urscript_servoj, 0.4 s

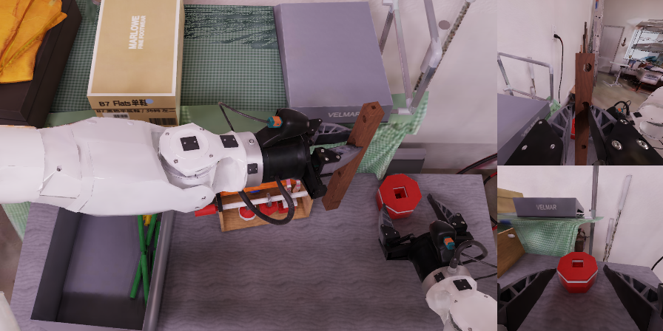R joints -104 -9 49 -118 61 -21 -29, 393 -279 -46, 92 16 -36, 18 -98 0, 88. L joints -23 -59 41 -112 -108 -20 -4, 406 -147 172, 28 -94 -22, -94 -31 14, 22. Camera 24 3 876, 44 0 -90, 1 -100 0
servoj([-1.8154, -0.1508, 0.8620, -2.0634, 1.0599, -0.3749, -0.5142]) # right
rq_move(1) # right
servoj([-0.4081, -1.0376, 0.7211, -1.9583, -1.8829, -0.3524, -0.0768]) # left
rq_move(192) # left

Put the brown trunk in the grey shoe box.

servoj([-1.9100, 0.0867, 0.8079, -2.1350, 1.1029, -0.5917, -0.4786]) # right
rq_move(0) # right
servoj([-0.5311, -0.9160, 0.7661, -2.0730, -1.9788, -0.1920, -0.0498]) # left
rq_move(255) # left
